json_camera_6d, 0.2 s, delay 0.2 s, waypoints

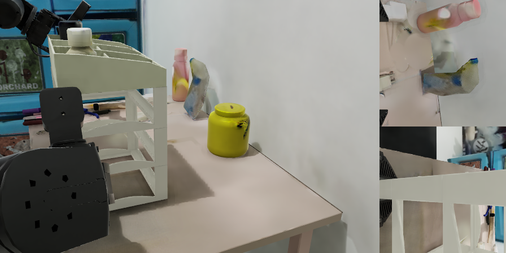R -192 114 595, -33 22 92, 92 -12 36, 24. L -198 -160 1033, 78 47 42, 24 39 -89, 108. Camera 374, 2 -93 -37
{"right": {"position": [-0.192, 0.114, 0.595], "rotation": [-0.193, -0.968, 0.162, 0.924, -0.124, 0.361], "gripper": 0.024}, "left": {"position": [-0.198, -0.160, 1.033], "rotation": [0.578, -0.793, -0.193, 0.244, 0.393, -0.887], "gripper": 0.108}}

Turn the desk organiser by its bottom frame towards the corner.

{"right": {"position": [-0.194, 0.112, 0.594], "rotation": [-0.147, -0.974, 0.174, 0.954, -0.093, 0.284], "gripper": 0.000}, "left": {"position": [-0.198, -0.160, 1.033], "rotation": [0.578, -0.793, -0.193, 0.244, 0.393, -0.887], "gripper": 0.108}}
